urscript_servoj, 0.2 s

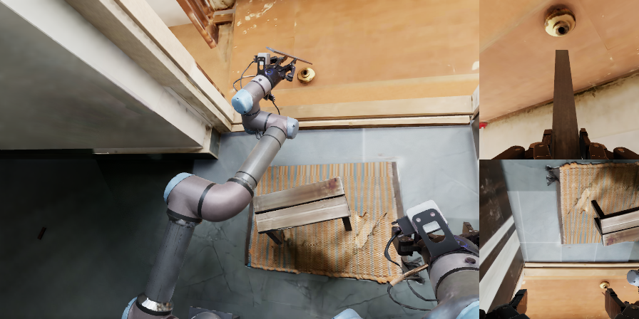R joints 45 -128 111 -94 -70 -40, 371 -333 688, 49 0 -87, 1 100 1, 88. L joints 73 -8 36 -183 -100 15, 1027 60 283, 80 -43 -42, 53 83 15, 34. Camera 292 -207 1380, 27 35 -90, 10 -94 -34
servoj([0.7810, -2.2275, 1.9298, -1.6411, -1.2166, -0.7032]) # right
rq_move(0) # right
servoj([1.2793, -0.1394, 0.6276, -3.1856, -1.7517, 0.2682]) # left
rq_move(157) # left

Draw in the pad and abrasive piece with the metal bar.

servoj([1.2543, -0.0613, 0.5213, -3.1835, -1.6875, 0.2470]) # left
rq_move(254) # left
